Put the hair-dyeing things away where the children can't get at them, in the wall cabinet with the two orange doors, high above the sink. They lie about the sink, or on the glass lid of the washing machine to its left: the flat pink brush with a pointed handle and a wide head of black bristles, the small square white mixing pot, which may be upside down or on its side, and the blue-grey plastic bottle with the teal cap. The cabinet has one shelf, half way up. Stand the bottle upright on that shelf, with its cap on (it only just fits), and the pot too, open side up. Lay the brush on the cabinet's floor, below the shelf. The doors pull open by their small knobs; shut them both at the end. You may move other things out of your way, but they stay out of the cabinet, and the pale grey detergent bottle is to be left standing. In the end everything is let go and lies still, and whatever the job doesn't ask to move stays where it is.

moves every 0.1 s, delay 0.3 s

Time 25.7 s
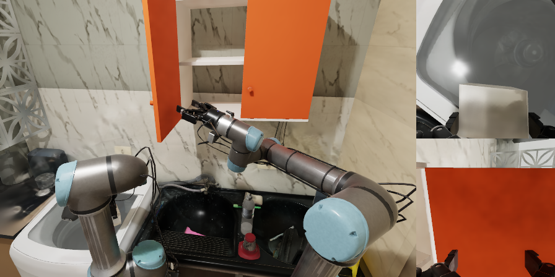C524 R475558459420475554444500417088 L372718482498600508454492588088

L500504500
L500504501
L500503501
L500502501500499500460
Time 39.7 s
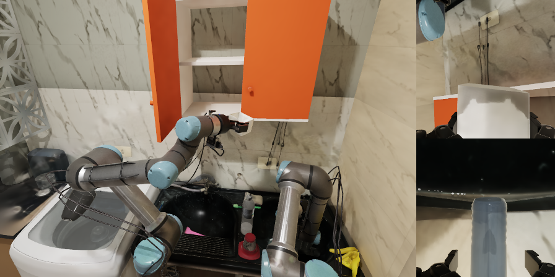C524 R666728521583511554445500584088 L534578468565518574426490567084

L492426507499498492490
L488425512499495492490
L484418516499493491490
L476415523498490491490
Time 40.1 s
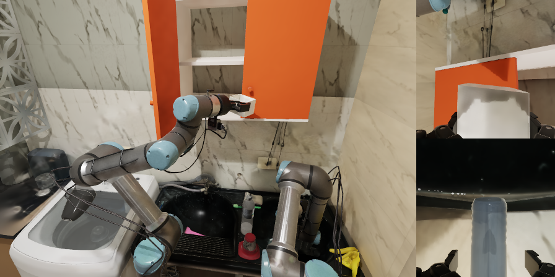C524 R666728521583511554445500584088 L534558468566514574426498567084

L480434519499492493490
L475435523499490493490
L468437528499488494490
L460434534498486494490
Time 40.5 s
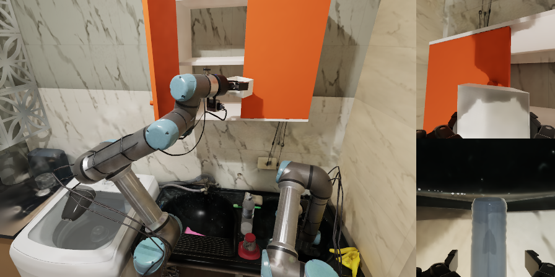C524 R666728521583511554445500584088 L530540471563510577423504563084

L456438538498484495490
L454443539498484495490
L461456533498487497490
L468467527498489498490
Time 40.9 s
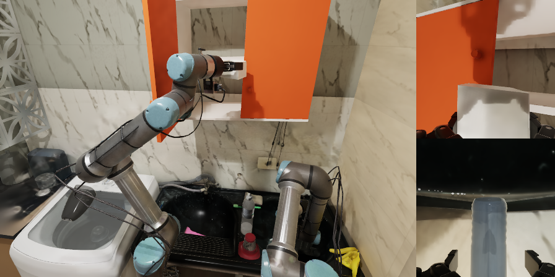C524 R666728521583511554445500584088 L523524478556508582417509556084

L479479518499493499490
L487488511499496499490
L493494506
L497497503
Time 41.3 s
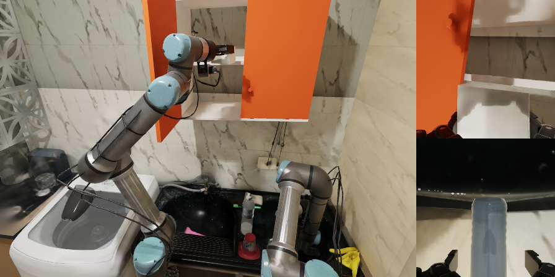C524 R666728521583511554445500584088 L514512486547508588412512546084

L499499502
hold
hold
hold
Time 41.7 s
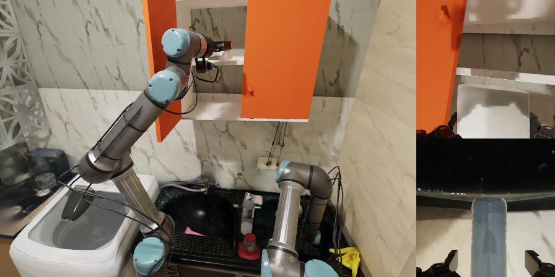C524 R666728521583511554445500584088 L512510488544508589411513543084

hold
hold
L501500503
L503500506
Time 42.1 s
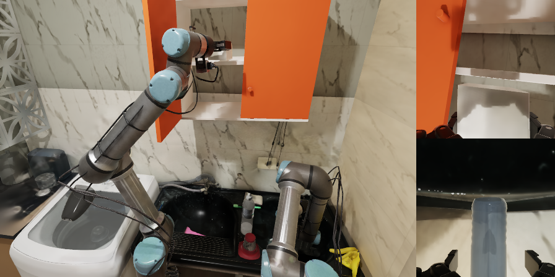C524 R666728521583511554445500584088 L512510489544508589411513543084

L505500512
L507500516
L506500515
L506500517
L506500518
L506500519
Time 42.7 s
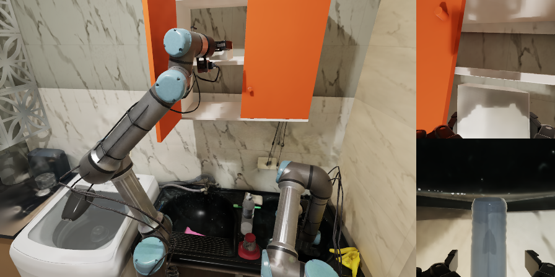C524 R666728521583511554445500584088 L513510491544508589411513543084

L506500521
L506500522
L506500523
L507500524
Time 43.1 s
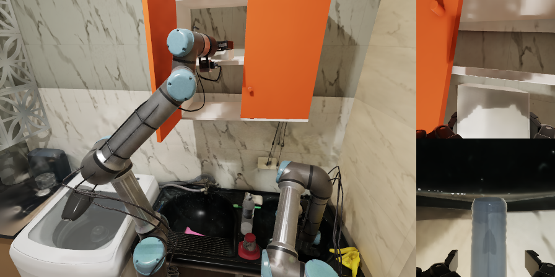C524 R666728521583511554445500584088 L514510495544508589411513543084

L505500518
L505500518
L505500519
L506500521
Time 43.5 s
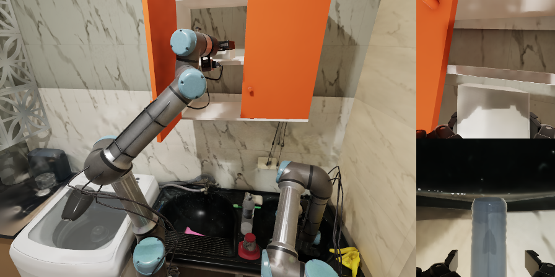C524 R666728521583511554445500584088 L516510501544508589411513543084

L506500522
L505500517
L505500518
L505500518
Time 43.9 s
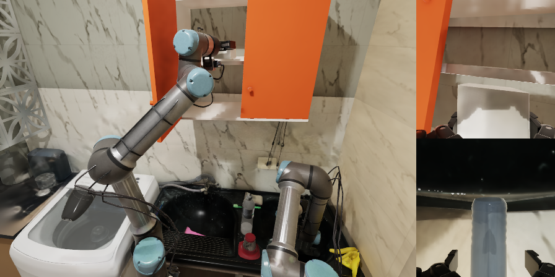C524 R666728521583511554445500584088 L518510505544508589411513543084

L505500520
L506500522
L504500518
L505500518
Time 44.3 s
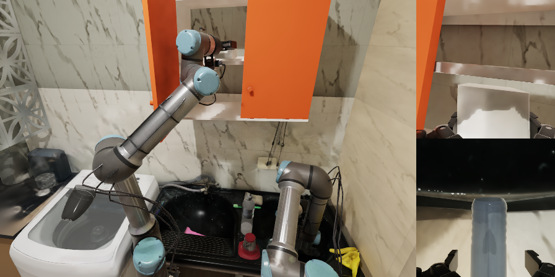C524 R666728521583511554445500584088 L519510510544508589411513543084

L505500519
L506500520
L506500522
L505500517
